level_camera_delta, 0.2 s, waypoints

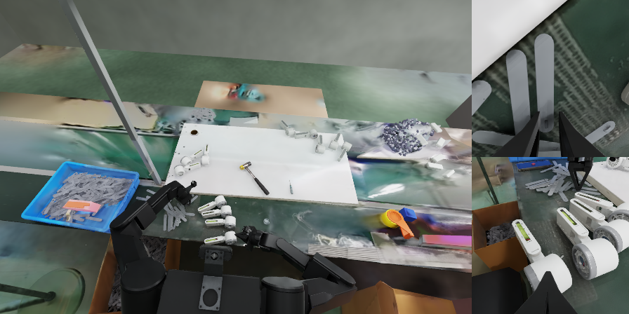R 23 1094 367, -85 42 33, 36 1 93, 0. L -263 1175 583, 21 98 -3, 74 -18 -65, 17. Camera 1167, 1 78 62, 100 -2 0

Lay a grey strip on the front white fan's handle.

R500500500 L502502498499501500499
